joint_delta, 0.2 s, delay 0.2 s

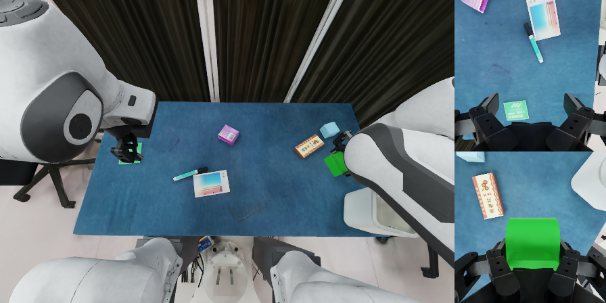R joints -2 -30 -10 -158 -6 129 12, 349 -323 223, 1 -1 -100, -89 -45 0, 60. L joints 0 -41 -1 -154 1 113 44, 329 255 304, 0 2 -100, -100 -2 0, 85. Camera 149 10 750, 36 3 -93, 9 -100 0

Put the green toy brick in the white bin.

R481405445490449413343460
